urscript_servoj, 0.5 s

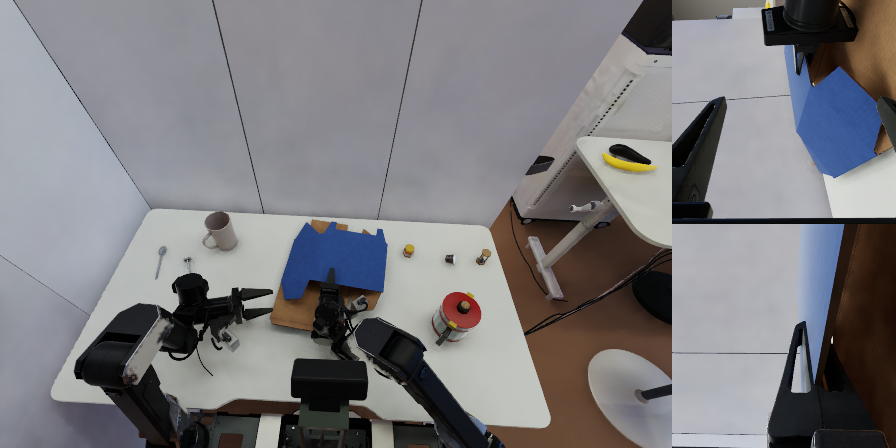R joints 56 140 -62 -80 -58 89, 402 7 65, 100 -5 -1, -1 0 -100, 2. L joints -2 101 -19 -61 -70 111, 284 166 104, 28 -95 -12, -4 12 -99, 96. Camera -45 -3 853, 62 1 -78, 5 -100 3
servoj([0.9760, 2.4373, -1.0787, -1.4012, -1.0135, 1.5511]) # right
rq_move(249) # right
servoj([-0.0406, 1.7706, -0.3399, -1.0701, -1.2267, 1.9447]) # left
rq_move(2) # left

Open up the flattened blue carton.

servoj([0.9615, 2.4132, -1.0390, -1.4205, -0.9561, 1.5101]) # right
rq_move(255) # right
rq_move(0) # left
